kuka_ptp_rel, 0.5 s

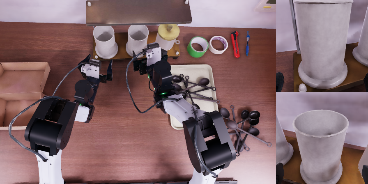R joints 18 120 64 42 1 0, 544 -68 145, 92 30 -24, 31 -95 0, 94. L joints -15 133 52 78 0 0, 525 120 95, 97 -24 -5, -24 -97 0, 92. Camera 150 2 864, 29 -5 -96, -1 -100 5

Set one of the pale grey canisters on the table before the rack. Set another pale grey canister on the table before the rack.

R: PTP_REL {A1 0.18, A2 8.05, A3 11.80, A4 -3.76, A5 0.16, A6 0.05}
L: PTP_REL {A1 0.02, A2 4.65, A3 11.53, A4 -6.91, A5 0.00, A6 -0.03}
L: GRIP(92.6)
